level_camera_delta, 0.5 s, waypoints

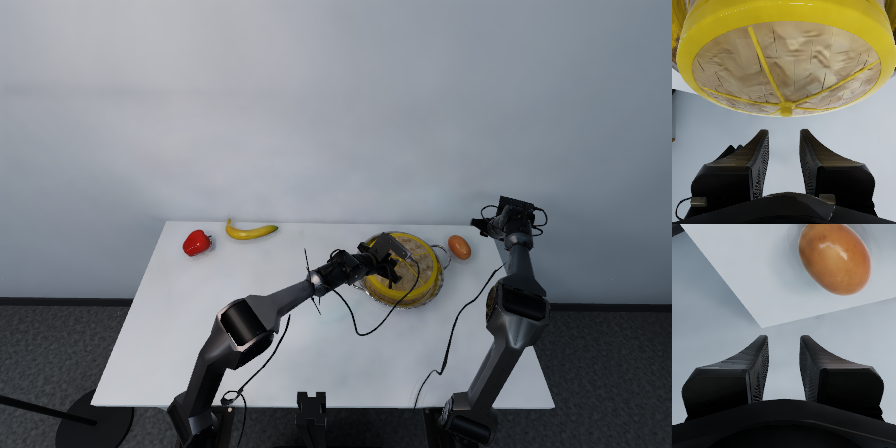R 491 797 607, 18 86 47, -93 0 36, 23. L 172 778 491, 61 62 49, -64 1 77, 24. Camera 951, 2 78 62, 100 -2 0

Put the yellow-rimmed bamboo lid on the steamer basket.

R500500500500500500501 L435493445502500498501
